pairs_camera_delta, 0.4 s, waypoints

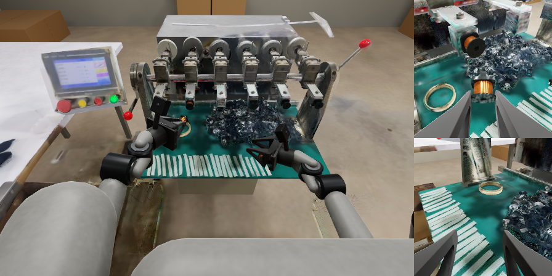R 153 27 688, -84 -27 47, 53 -59 60, 45. L -84 -46 637, 52 -40 75, 84 39 -37, 24. Base. Camera 629, 0 -70 -71

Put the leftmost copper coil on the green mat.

R: position x=-25 y=-9 z=-27 rotation rx=+3.8 ry=-22.1 rz=-8.5 grip=+1 | L: position x=+55 y=+32 z=+10 rotation rx=+4.9 ry=+20.5 rz=+12.6 grip=-5 | base forward=+0 left=+0 turn_left=+0.0
